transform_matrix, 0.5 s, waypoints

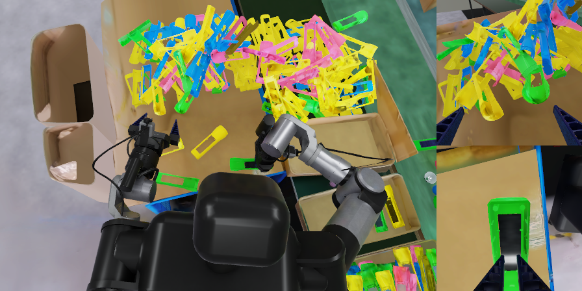R 342 -122 92, -1 6 -100, -99 -11 0, 16. L 439 228 222, 95 -14 -26, -15 -99 -4, 103. Camera 12 13 1231, 32 1 -95, 6 -100 1
right matrix: 0.106 -0.994 -0.006 0.342 -0.993 -0.106 0.058 -0.122 -0.058 0.000 -0.998 0.092; gripper: 0.016
left matrix: 0.256 -0.150 0.955 0.439 -0.074 -0.988 -0.135 0.228 0.964 -0.036 -0.265 0.222; gripper: 0.103

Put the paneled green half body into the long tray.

right matrix: 0.107 -0.994 0.004 0.341 -0.992 -0.107 -0.061 -0.110 0.061 0.003 -0.998 0.086; gripper: 0.057
